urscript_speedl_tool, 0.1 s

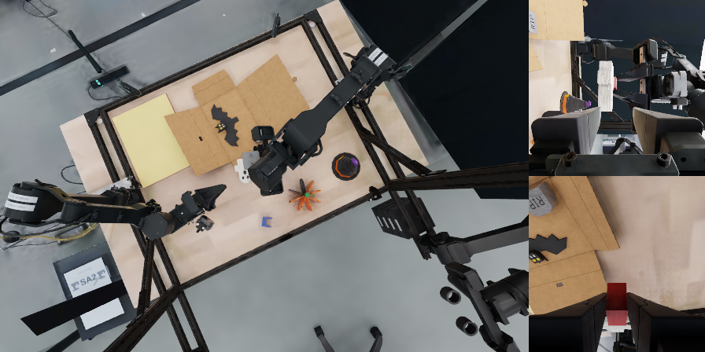R -25 673 92, -45 89 -6, 15 2 -99, 18. L -129 664 25, 82 0 57, -1 -100 1, 35. Camera 871, -1 100 9, 100 1 0

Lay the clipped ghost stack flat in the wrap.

speedl(in_tool([-0.005, -0.011, -0.010, -0.03, 0.04, -0.05]), a=5) # right
rq_move(255) # right
speedl(in_tool([0.000, 0.000, 0.000, 0.00, 0.00, 0.00]), a=5) # left
rq_move(141) # left
